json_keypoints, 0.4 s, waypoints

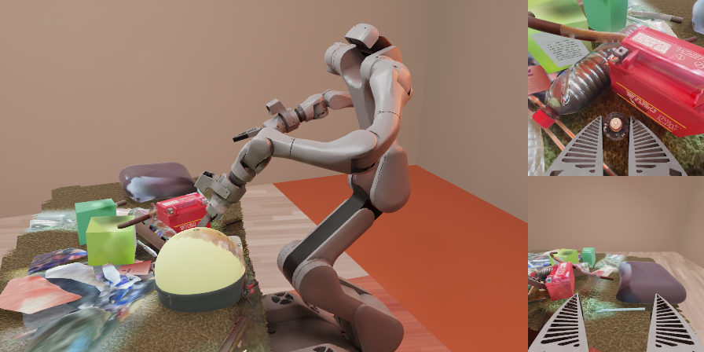R 352 -260 202, 93 -1 -36, -1 -100 -1, 119. L 623 93 30, 48 -32 -82, -56 -83 -1, 42. Camera 982 1680 816, -33 -88 -34, -94 35 0
{"right": {"points": [240.3, -258.9, 244.7, 353.1, -190.3, 202.0, 351.5, -329.6, 201.2]}, "left": {"points": [565.5, 131.1, 128.1, 605.4, 66.9, 29.8, 640.6, 118.4, 30.3]}}

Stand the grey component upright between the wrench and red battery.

{"right": {"points": [255.3, -241.4, 236.8, 356.6, -166.2, 188.7, 372.3, -289.0, 189.1]}, "left": {"points": [562.9, 132.7, 132.2, 596.2, 59.1, 33.7, 644.3, 129.3, 34.4]}}
